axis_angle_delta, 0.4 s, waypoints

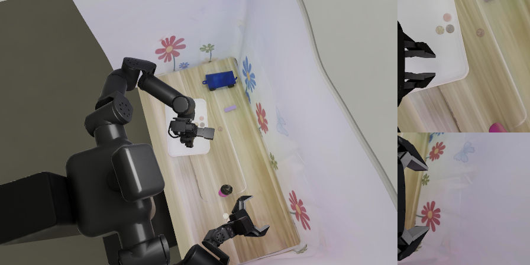R 419 -220 341, 93 16 -32, 15 -99 -3, 107. L 272 177 69, 11 -9 -99, -46 -89 2, 34. Camera 190 -172 1430, 9 27 -96, 95 -32 0

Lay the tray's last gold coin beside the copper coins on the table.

right position: 0.0 0.0 0.0; rotation: -0.53 0.84 -0.09 0.1
left position: 5.2 9.4 -1.1; rotation: 0.58 0.76 0.30 8.5; gripper: 3.4
